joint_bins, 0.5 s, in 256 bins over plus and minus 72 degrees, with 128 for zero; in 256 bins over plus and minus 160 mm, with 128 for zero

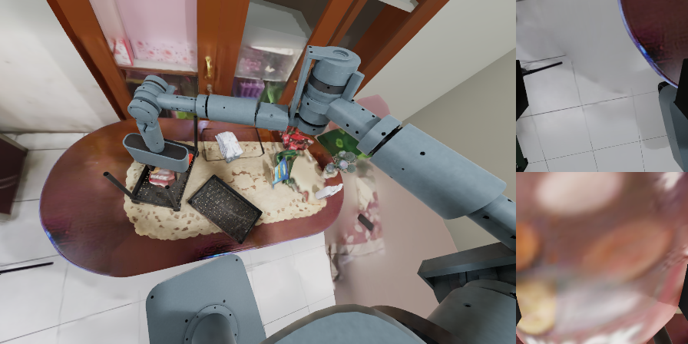R joints 26 104 -9 -47 84 77 92, 634 15 153, 0 0 -100, -50 -87 0, 67. L joints -61 14 23 -117 -92 74 -22, 592 527 336, 16 -11 -98, -31 -95 5, 87. Base. Head -27 68. Camera 339 -22 785, 30 -40 -86, -35 -89 30

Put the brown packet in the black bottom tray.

113 140 126 153 122 119 116 77 128 128 128 128 128 128 128 253 128 128 128 128 128
